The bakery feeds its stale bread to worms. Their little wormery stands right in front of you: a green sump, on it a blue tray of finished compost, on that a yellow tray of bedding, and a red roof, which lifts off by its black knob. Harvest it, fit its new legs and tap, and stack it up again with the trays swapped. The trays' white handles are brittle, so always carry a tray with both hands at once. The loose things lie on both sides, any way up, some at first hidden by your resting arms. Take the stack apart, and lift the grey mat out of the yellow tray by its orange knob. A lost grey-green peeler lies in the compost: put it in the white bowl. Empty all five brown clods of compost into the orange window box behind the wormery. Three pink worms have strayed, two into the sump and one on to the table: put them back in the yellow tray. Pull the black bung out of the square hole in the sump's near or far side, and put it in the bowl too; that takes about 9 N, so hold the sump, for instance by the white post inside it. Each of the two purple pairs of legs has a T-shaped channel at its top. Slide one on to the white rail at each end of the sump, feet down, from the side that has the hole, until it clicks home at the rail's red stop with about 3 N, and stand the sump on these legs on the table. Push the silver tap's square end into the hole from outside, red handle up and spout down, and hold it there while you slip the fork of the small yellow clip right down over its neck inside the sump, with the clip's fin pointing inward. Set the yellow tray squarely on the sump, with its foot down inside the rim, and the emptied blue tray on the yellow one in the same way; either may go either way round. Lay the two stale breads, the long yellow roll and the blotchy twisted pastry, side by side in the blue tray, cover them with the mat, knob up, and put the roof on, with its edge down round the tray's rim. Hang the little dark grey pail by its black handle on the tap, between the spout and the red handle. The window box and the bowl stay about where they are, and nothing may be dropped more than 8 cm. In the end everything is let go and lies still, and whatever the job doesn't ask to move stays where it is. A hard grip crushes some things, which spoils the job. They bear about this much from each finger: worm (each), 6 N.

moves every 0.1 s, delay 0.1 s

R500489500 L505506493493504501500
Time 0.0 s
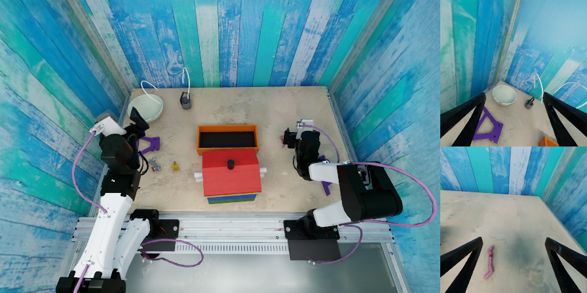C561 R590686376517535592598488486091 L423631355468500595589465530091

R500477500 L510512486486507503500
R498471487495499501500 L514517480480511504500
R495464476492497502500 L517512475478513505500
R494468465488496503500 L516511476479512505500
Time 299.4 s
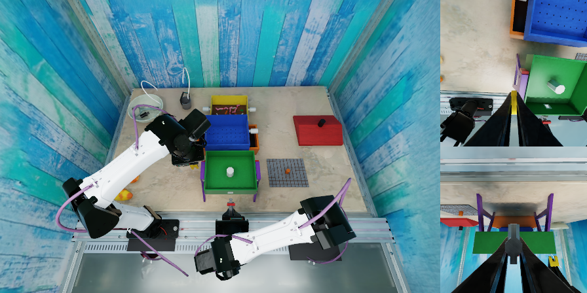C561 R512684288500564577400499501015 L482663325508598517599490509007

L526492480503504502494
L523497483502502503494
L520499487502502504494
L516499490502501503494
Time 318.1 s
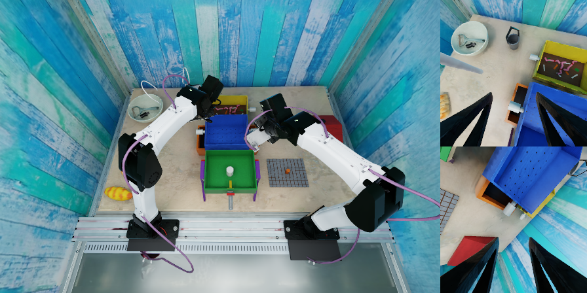C561 R545665367487580558442446561043 L476666387473579556594507534077

R480505541499497523500 L488493543514496501500
R484508549499500525500 L486496549515495502500
R483505543499499522500 L488495542513495502500
R481507541500500523500 L489497542514495502500
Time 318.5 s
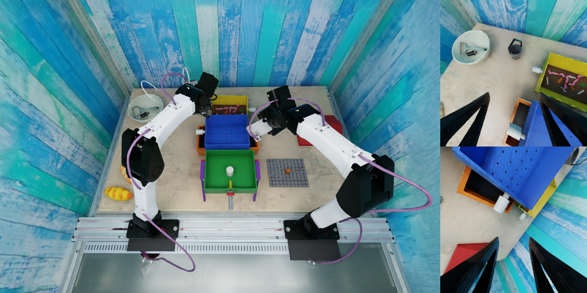C561 R548669376481581555450444566043 L472669396469575559592507538078

R480509542500500524500 L489497543515495501500
R484514548499502526500 L486499547517494501500
R485512541500501523500 L488498540514494501500
R484513540500501523500 L487501540514494502500
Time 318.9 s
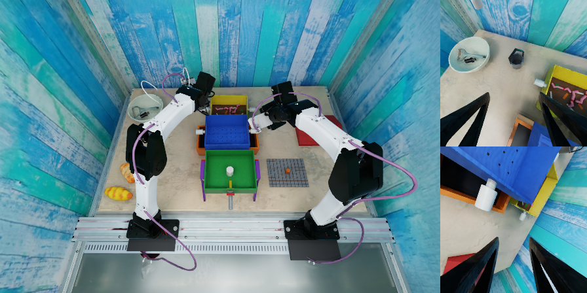C561 R550676386476581553461442571043 L468673406466570563590506542078

R483512541501501524500 L488502541515495502500
R485516547500503526500 L486504546517494502500
R486514540501502523500 L488500538515494501500
R486514539501502523500 L487500538515494501500
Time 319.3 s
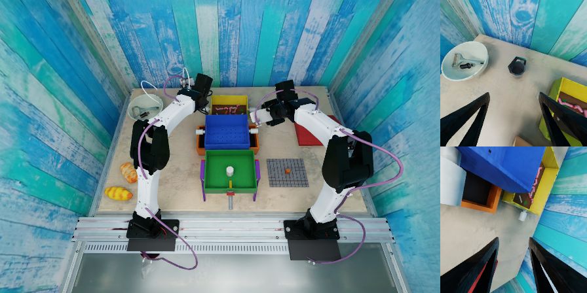C561 R551681393471580552472440575043 L465679413462565566589506546078

R486513541501502524500 L487499540516494501500
R488516547501502525500 L486500545517494501500
R488514538501501522500 L488497537515495501500
R487513533501500521500 L489497533514495501500
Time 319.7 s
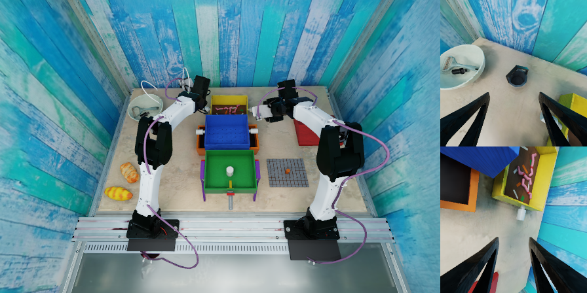C561 R554689404465578553486440579043 L461686423458559569587504550078

R483509530501500520500 L491494529514495501500
R482507532502499520500 L492493530514495501500
R485509528502499519500 L491494526512495501500
R484510522502498516500 L492496521510496501500
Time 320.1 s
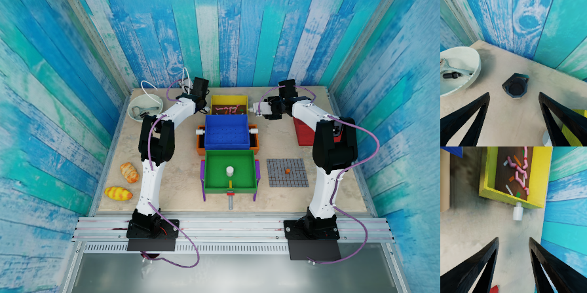C561 R554693410461576553494441580043 L460689428455555571585502552078

R482508520502497514500 L493495518509497500500
R480505519503496513500 L495494516509497500500
R480505519504496512500 L495495515508498500500
R480505515503495512500 L495494514508498500500
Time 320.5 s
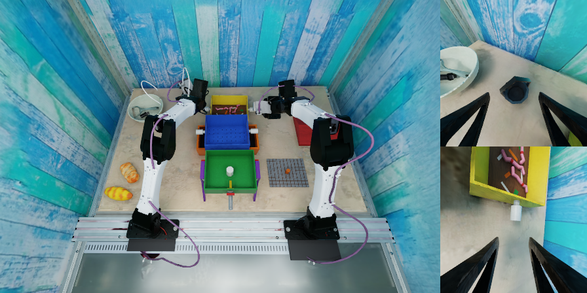C561 R554695412461575553497441581043 L459692430455554571585502553078

R479507515503495511500 L495495513508498500500
R478507515503495511500 L496496513507498499500
R478506514503495511500 L496498511506498500500
R480505512503495511500 L496499510506498500500
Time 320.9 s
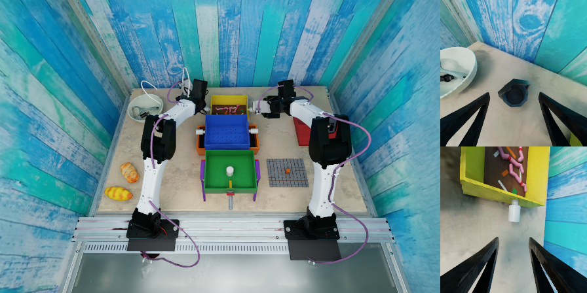C561 R554696414461575554498441581043 L458693431454553572585501553078

R481503511503495511500 L496495510506498500500
R481502510503495511500 L496493510506498499500
R481502510503495511500 L496493509506498500500
R481503510503495511500 L496493509506498500500
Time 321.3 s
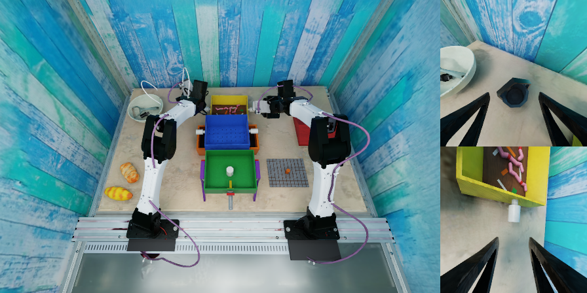C561 R553697415460574554498441581043 L458693432454552572585501553078

R483502508503495510500 L497493508505498500500
R485498505503495508500 L498494506504498500500
R488492504503496506500 L499494504503499500500
R491491503503497504500 L500496501
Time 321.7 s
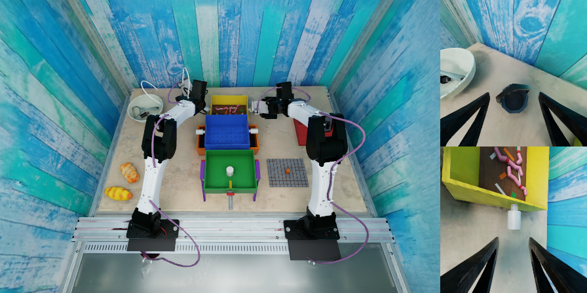C561 R550699417454571554500440580043 L457692434453549573584499554078

R495495501502498502500
R497500499
R499502498
R500503497
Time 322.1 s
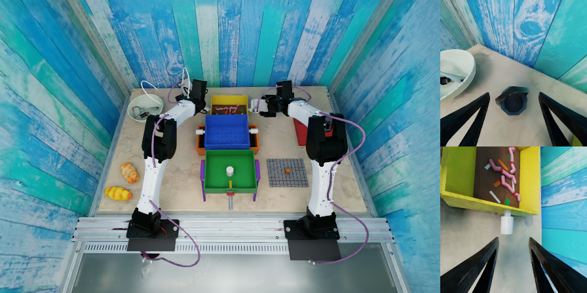C561 R549697418451568555501438578043 L457692434453548574584498555078

R500503497
R500503497
R500503497
R501503498
R501503498
R502503498
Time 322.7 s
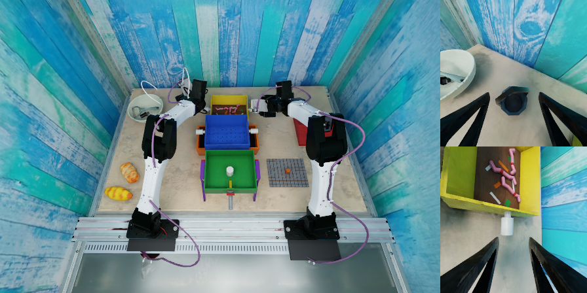C561 R549697417451568554501438578043 L457692434453548574584498555078

R502503498
R502503498
R502503498
R501503498
R501502499
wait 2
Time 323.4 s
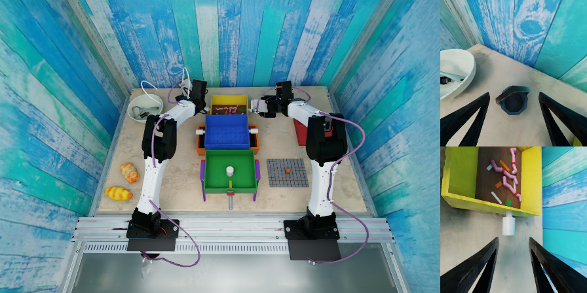C561 R549697417451568554501438579043 L457692434453549574584498555078

L501498500
hold
L500510500500500500508
L499520500500499500508
L499523501500499500505
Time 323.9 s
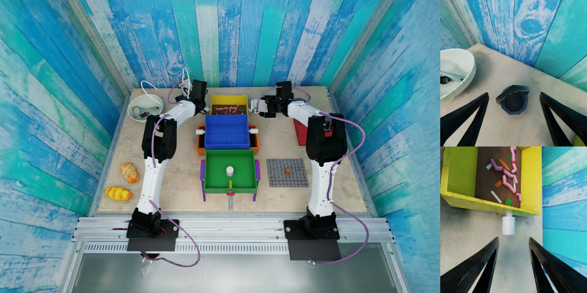C561 R549697417452569554501438579043 L457694433453549573584499555085

L499525504
L498527505502498500500
L497530504
L497529503
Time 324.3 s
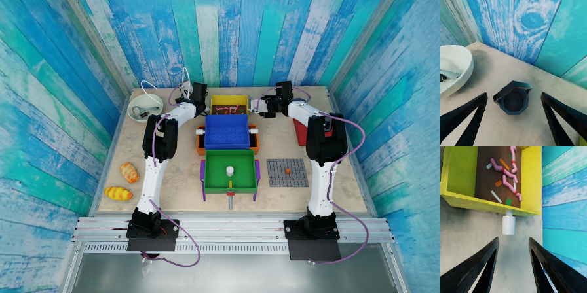C561 R549697417452569554501438579043 L457696434453548574584498555085

L496524503
L496521504
L495520504
L495522503
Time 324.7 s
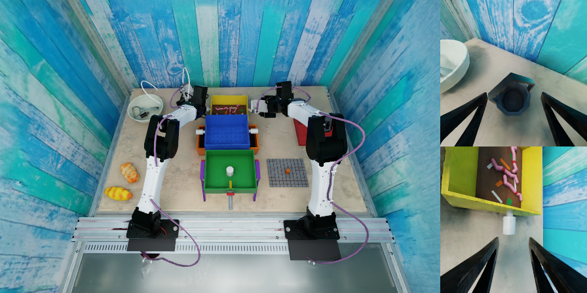C561 R549697417452569554500438579043 L457700434453548574584498555085

L495522503
L495520502
L495518502
L495515502
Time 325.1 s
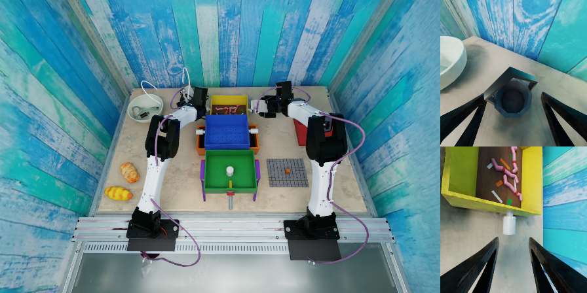C561 R549697417452569554500438579043 L457703435453548574584498555085

L495515501
L495515501
L496515501
L496514500
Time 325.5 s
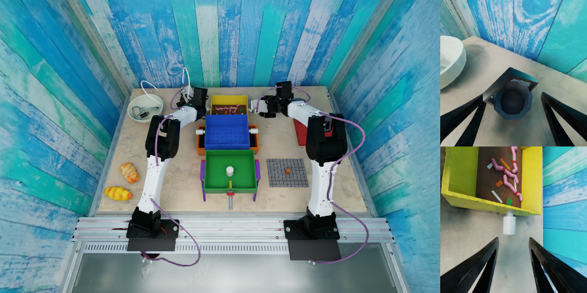C561 R549698417452569554500438579043 L457704435452548574583497555085

L497508500
hold
L501497501
L501497501
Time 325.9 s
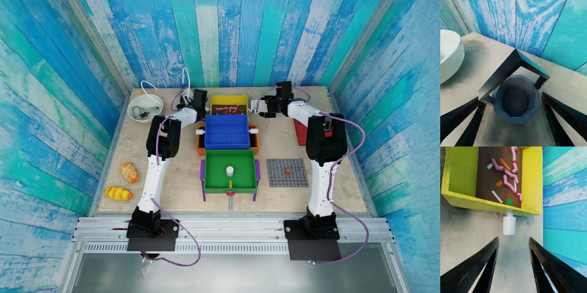C561 R549698417452569554500438579043 L456707435451548573583498556085

L501498500
L501498500
L501498500
L501498500
L501498500
L501498500
L501498500
L501498500
L501498500
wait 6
L501499500500499501460
L500499500500499501460
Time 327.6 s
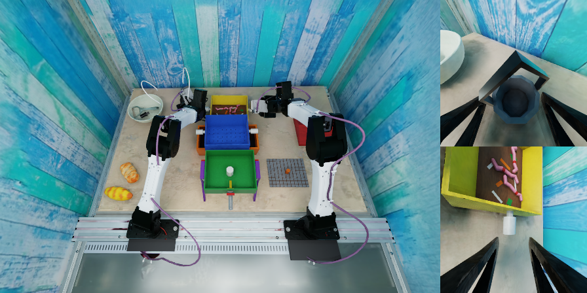C561 R549698417452569554500438579044 L455707435451548573583499556067

L500499501500499500460
L499499501500500500460
L500499501500500500460
L501499501500500500460
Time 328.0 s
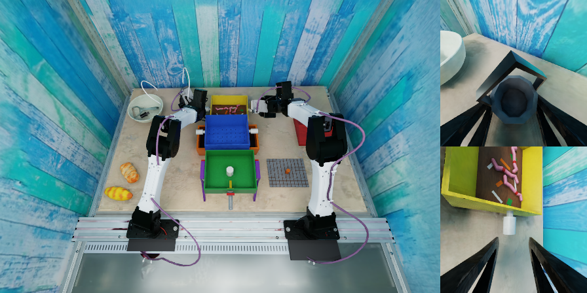C561 R549698417452569554500438579044 L455707435451548573582499557060

hold
hold
hold
L500502499
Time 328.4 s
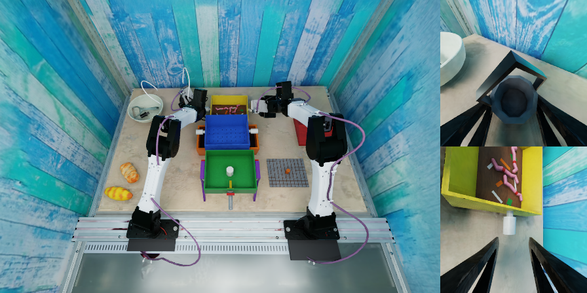C561 R549698417452569554500438579044 L455706435451547573582498557060

L499503499
L499503499
L500502499
L500502499
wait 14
L500498500
L500495500
L500484499
L500472499
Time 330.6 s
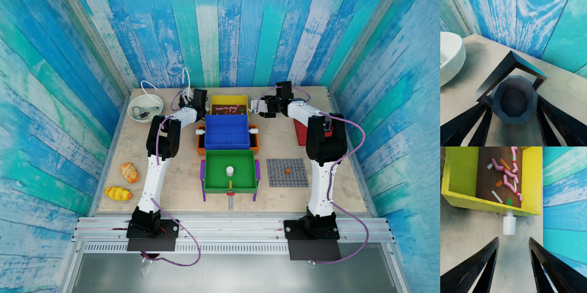C561 R549698417452569554500438579044 L455706435451548573582499557060

L497457496501502500490
L494442494502504499490
L491422489503507498490
L494427494504507498490
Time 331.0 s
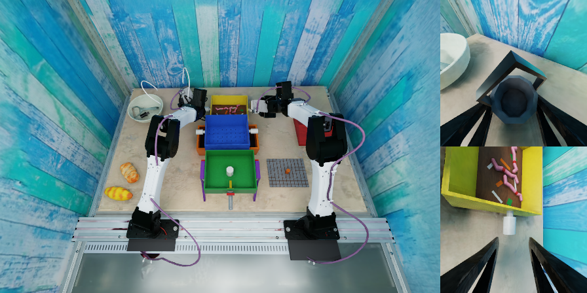C561 R549698417452569554500438579044 L454702432451550572583502556060

L491421493505508497490
L493426483503510498490
L495430468500513498490
L503437461500513498490
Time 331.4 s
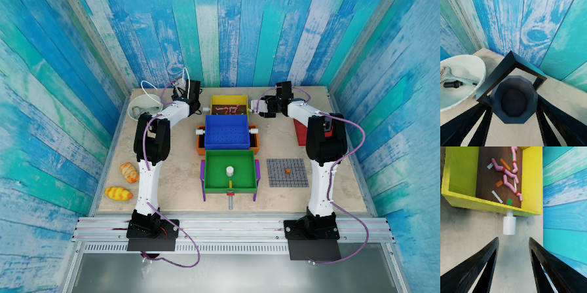C561 R549698417452569554500438579044 L451684427455549575586500551060

L510445460502512498490
L515457459502512498490
L513473471501510498490
L519477471501510498490
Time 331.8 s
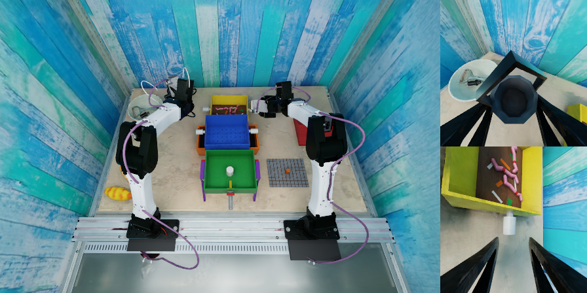C561 R549698417452569554500438579044 L451674414460550577589500546060

L521477469502510497490
L522476459502511497490
L519471470504509496490
L518470471505509496490
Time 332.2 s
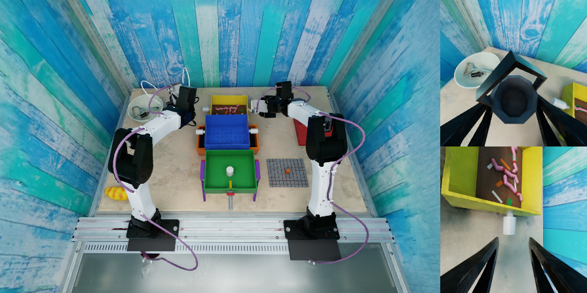C561 R549698417452569554500438579044 L456674404465552578592502540060

L518474468505509495490
L520481458503510496490
L518478470504508495490
L518475471505508494490
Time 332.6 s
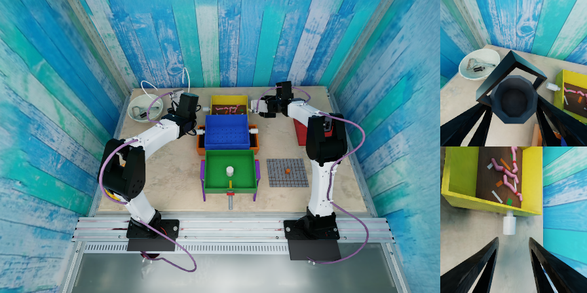C561 R549698417452569554500438579044 L460672393470552580594502534060

L517478467504507494490
L518483457502508495490
L516483467502507495490
L514483467502506495490
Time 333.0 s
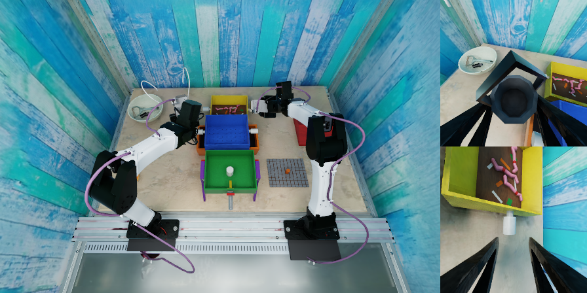C561 R549698417452569554500438579044 L465669383477552582596499527060

L512486464501506496490
L514488455500506496490
L511486464501505497490
L508486465502504497490
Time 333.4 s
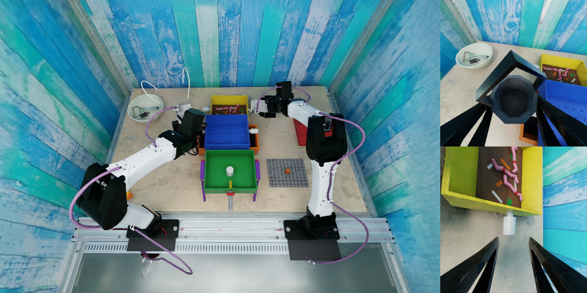C561 R549698417452569554500438579044 L470668374483553583598498521060

L507489462501503497490
L508491455500504497490
L507489465500503497490
L504489465500503497490
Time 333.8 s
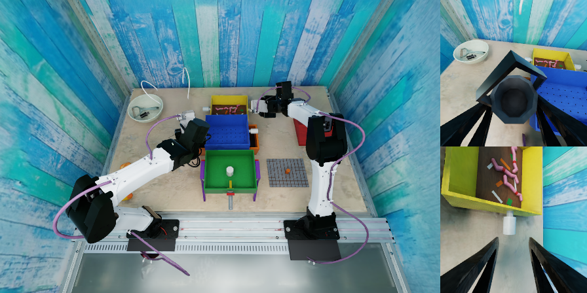C561 R549698417452569554500438579044 L475666362490554584599496514060

L504492462499503498490
L506493454499504498490
L504492464500503498490
L500493465499501498490
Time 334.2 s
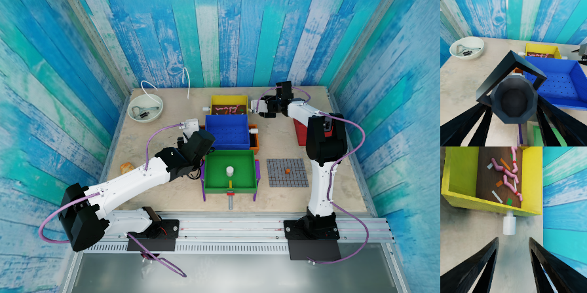C561 R549698417452569554500438579044 L480664351497555584600494507060

L501495463498501499490
L504494455498503499490
L500492465
L498489467500500497490
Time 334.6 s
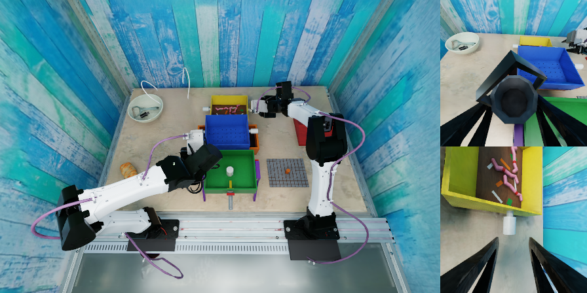C561 R549698417452569554500438579044 L485666339502558582600495501060

L498488466500500497490
L504486458500502497490
L501484469500501496490
L498483471500499496490
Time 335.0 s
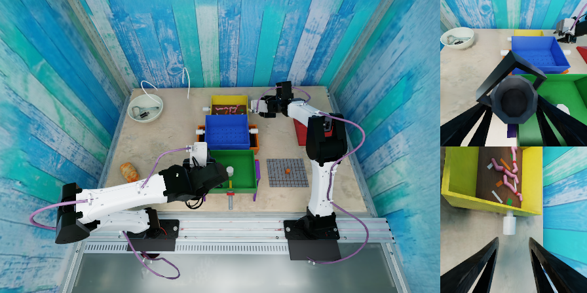C561 R549698417452569554500438579044 L489665327507559580600494496060

L498486469499499497490
L502487460499502498490
L499490471
L496491472499500500490
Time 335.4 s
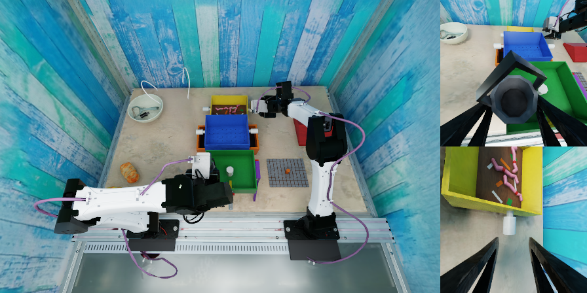C561 R549698417452569554500438579044 L493663316513560579599490491060

L497490471499500501490
L502488462499502500490
L498489473
L495490475500499501490
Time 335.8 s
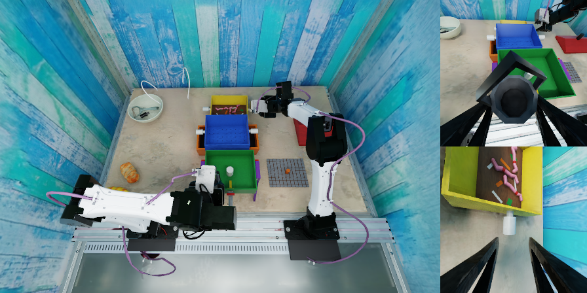C561 R549698417452569554500438579044 L497663304517562576598489486060

L495489473500500501490
L500489464500503502490
L497490474
L495493476500500502490
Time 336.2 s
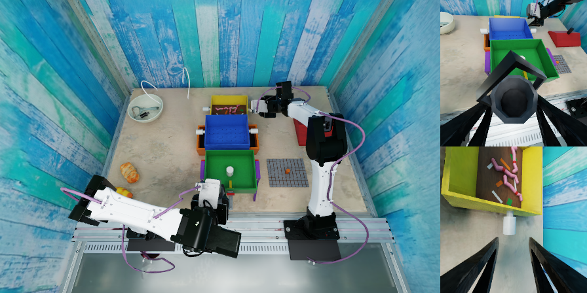C561 R549698417452569554500438579044 L500662294521563575598488483060

L496495474499501503490
L500497465498503503490
L497497474498502504490
L493508481498501504490
